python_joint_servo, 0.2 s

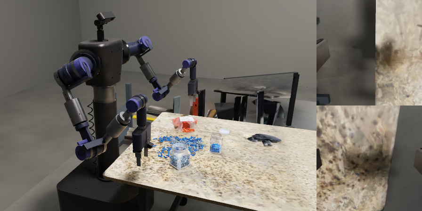R joints 119 -69 -68 -105 13 140 -5, 415 -467 113, 0 0 -100, 3 -100 0, 90. L joints 57 83 -89 -105 -11 135 -20, 442 456 107, 3 0 -100, 0 -100 0, 90. Camera 937 -1677 874, -32 88 -34, 94 34 0
right.servo_j([2.080, -1.205, -1.195, -1.841, 0.228, 2.448, -0.088])
right.gripper.move(0.090)
left.servo_j([0.993, 1.445, -1.561, -1.832, -0.195, 2.365, -0.357])
left.gripper.move(0.090)

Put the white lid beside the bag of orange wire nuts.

right.servo_j([2.077, -1.209, -1.195, -1.842, 0.228, 2.445, -0.086])
left.servo_j([0.927, 1.491, -1.501, -1.660, -0.153, 2.210, -0.428])
